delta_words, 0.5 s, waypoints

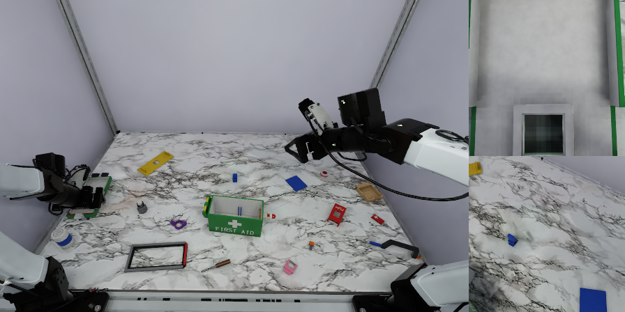R 189 378 510, -50 56 66, 80 1 60, 95. L -483 619 486, -5 87 50, 100 0 9, 95. Camera 643, 1 65 76, 100 -1 0

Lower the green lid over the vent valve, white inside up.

R tipaway 0 L right 0 tipaway 0 close 53
